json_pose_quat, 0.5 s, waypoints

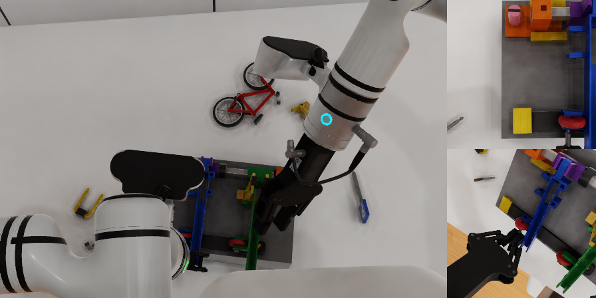R 265 -48 142, -45 42 -79, 23 -80 -56, 30. L 246 82 62, 18 -3 -98, -21 -98 -1, 7. Camera 87 33 753, 42 -4 -91, -10 -100 0
{"right": {"position": [0.265, -0.048, 0.142], "rotation": [0.262, -0.928, -0.181, 0.194], "gripper": 0.030}, "left": {"position": [0.246, 0.082, 0.062], "rotation": [0.007, 0.990, -0.106, 0.093], "gripper": 0.007}}

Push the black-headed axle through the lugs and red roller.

{"right": {"gripper": 0.029}, "left": {"position": [0.246, 0.081, 0.064], "rotation": [0.001, 0.991, -0.102, 0.083], "gripper": 0.000}}
